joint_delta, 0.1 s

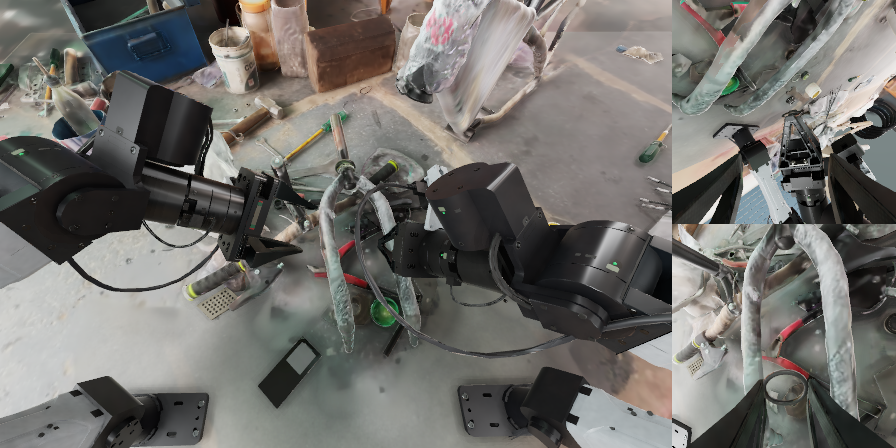R joints 45 66 51 -36 2 44, 230 -94 166, 48 41 -78, 10 -90 -41, 32. L joints -31 76 65 -40 38 -96, 232 44 224, 9 -78 -61, 74 -36 56, 60. Camera 56 0 551, 48 -2 -88, -2 -100 1

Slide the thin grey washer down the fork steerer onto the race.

R609486495552643639496 L500500500500500500501
